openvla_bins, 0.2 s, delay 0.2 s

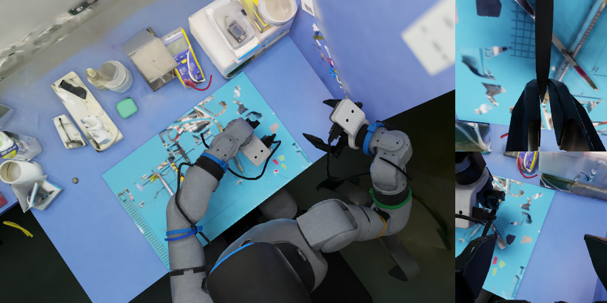R 195 -69 800, -69 -36 63, 54 -83 11, 82. L 23 -39 940, 0 1 100, -71 71 -1, 9. Camera 984, 0 -8 -100

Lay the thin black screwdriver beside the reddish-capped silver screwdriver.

128 128 128 128 128 128 255 107 140 127 127 126 133 0
